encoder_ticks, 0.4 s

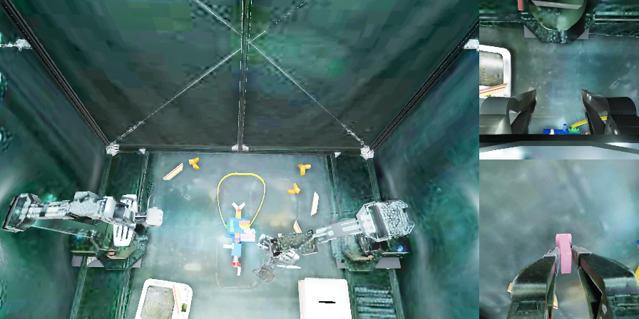R joints 8 4 30 0 54 -50, -46 -138 70, 0 2 -100, 51 86 2, 9. L joints -3 -44 26 1 102 -4, 2 336 276, 1 -9 -100, 100 2 1, 51. Camera -226 20 1231, 44 -2 -90, 1 -100 2
2135,2090,2386,2047,2660,1477,9,2014,1548,2348,2059,3212,2002,51

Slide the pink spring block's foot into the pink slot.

2107,2060,2384,2043,2650,1657,0,2014,1548,2348,2059,3212,2002,52
